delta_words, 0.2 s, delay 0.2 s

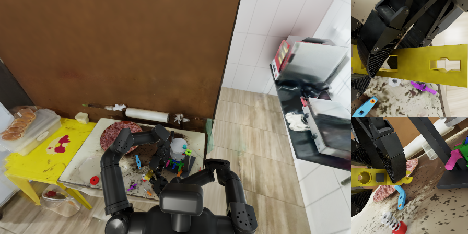R -138 1051 482, -51 34 79, -42 70 -57, 36. L -123 1079 515, -28 95 -14, -89 -21 41, 43. Camera 1207, 1 73 68, 100 -2 0

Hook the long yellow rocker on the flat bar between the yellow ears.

R left 1 tipaway 0 close 36 L right 0 tipaway 0 open 13
